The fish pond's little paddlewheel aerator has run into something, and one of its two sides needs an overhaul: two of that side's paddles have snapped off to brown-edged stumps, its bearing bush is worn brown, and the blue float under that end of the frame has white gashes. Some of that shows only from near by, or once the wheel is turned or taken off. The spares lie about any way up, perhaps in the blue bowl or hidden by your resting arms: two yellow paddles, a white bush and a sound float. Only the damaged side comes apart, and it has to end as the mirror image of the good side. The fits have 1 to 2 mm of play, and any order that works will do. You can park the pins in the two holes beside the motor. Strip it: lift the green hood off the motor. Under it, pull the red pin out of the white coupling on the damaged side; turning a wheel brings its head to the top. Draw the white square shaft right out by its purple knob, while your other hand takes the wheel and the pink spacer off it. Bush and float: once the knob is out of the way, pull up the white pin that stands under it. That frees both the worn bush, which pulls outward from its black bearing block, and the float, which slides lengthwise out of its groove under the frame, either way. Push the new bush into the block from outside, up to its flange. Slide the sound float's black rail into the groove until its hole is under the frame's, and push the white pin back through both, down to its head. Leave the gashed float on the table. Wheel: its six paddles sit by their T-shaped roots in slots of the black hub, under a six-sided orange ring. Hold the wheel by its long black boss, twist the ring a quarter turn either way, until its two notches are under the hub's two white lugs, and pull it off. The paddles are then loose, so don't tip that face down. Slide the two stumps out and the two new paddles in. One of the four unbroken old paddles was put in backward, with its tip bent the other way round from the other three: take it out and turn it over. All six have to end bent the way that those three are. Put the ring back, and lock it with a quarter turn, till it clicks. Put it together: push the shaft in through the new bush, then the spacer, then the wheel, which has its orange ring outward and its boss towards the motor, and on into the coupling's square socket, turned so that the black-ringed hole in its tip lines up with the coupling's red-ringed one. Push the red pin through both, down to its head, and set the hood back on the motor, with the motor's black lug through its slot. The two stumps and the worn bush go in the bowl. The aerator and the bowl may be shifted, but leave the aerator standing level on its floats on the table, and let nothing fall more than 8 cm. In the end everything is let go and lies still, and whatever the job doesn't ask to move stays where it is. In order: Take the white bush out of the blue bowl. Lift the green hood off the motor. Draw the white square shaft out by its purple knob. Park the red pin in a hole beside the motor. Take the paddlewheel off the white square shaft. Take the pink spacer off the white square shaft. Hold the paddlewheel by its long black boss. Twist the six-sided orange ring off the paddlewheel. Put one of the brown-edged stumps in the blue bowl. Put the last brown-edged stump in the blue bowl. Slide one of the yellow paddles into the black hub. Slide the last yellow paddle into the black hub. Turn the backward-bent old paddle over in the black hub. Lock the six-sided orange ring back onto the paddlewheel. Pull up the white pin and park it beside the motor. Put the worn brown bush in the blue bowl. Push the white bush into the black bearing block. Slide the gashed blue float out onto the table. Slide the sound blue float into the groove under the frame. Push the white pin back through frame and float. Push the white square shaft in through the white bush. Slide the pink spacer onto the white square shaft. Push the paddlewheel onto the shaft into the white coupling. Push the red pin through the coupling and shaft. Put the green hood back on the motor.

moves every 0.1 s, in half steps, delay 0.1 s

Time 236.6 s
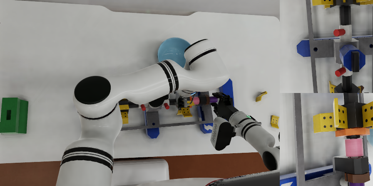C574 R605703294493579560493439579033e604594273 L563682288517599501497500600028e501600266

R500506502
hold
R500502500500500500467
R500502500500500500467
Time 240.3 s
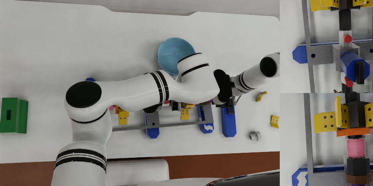C574 R605705293499600495491505599022e615573277 L560687287517598507498493600028e497603265

L492526499
L498526502502500500500e498500500
L500526500e502498502
L500520502502500500500
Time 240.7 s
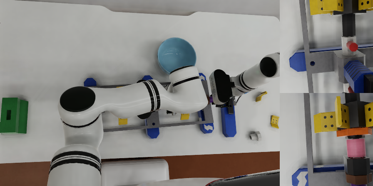C574 R606705293499600495491505599022e615573277 L559693287518598510498490600028e494606263

L498518504
L500516498
L502514500
L502516500e504494504
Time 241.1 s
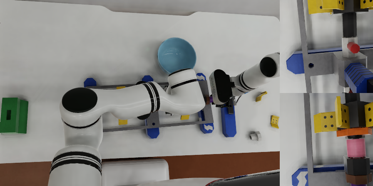C574 R606705293499600495491505599022e615573277 L559696287517598511498489599028e495606263

L502516500e504492504
L500506504
L500502502
L500502500500500500494
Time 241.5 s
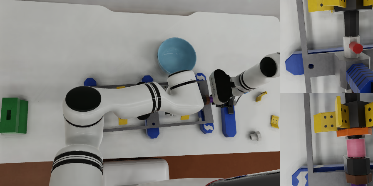C574 R606705293499600495491505599022e615573277 L559698287517598511498489599028e496606263

L500502500500500500494
L498502500500500500488
L498500500500500500488
L498500500500500500489
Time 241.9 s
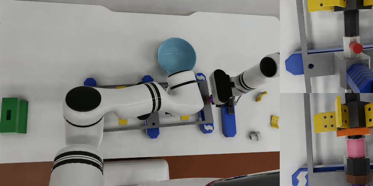C574 R606705293499600495491505599022e615573277 L559698287518598511498489599017e496606263

L500500500500500500492
L500500500500500500493
L500500500500500500495
L500500500500500500495
